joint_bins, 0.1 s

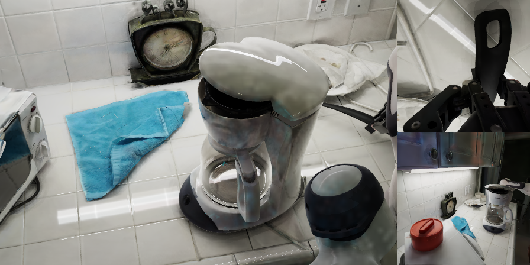R joints 100 -75 -117 -44 -32 102 -89, 532 -592 38, 37 29 -88, -70 71 -5, 24. Camera -215 14 920, 67 -17 -72, -25 -97 0

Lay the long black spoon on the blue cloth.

128 128 128 128 128 127 128 1
